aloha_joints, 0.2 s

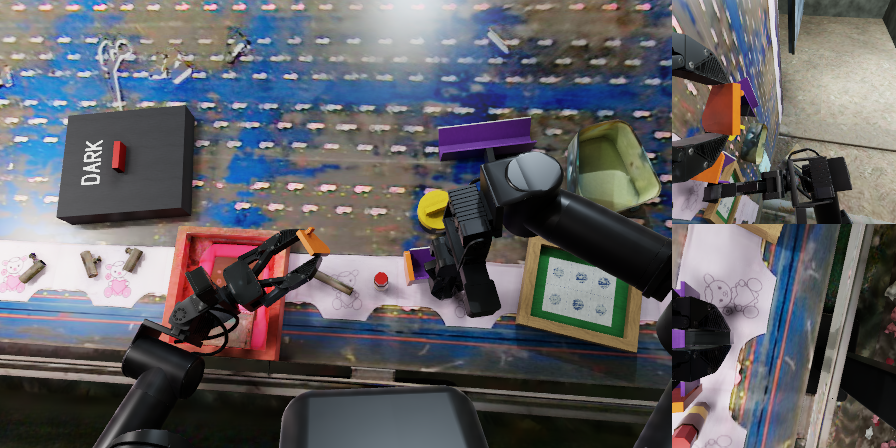R joints -69 -40 89 -90 16 -51 78, 306 -130 68, -28 4 -96, -16 98 9, 14. L joints 23 39 -10 -106 34 -16 -38, 366 124 154, 57 -82 -3, -82 -57 11, 54. Camera 153 -3 1015, 28 9 -95, 4 -100 -8
[0.403, 0.686, -0.169, -1.855, 0.600, -0.281, -0.655, 0.52, -1.201, -0.700, 1.560, -1.564, 0.273, -0.884, 1.368, 0.14]

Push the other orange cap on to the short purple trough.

[0.369, 0.618, -0.225, -1.904, 0.530, -0.225, -0.592, 0.12, -1.176, -0.807, 1.473, -1.585, 0.215, -0.852, 1.215, 0.00]
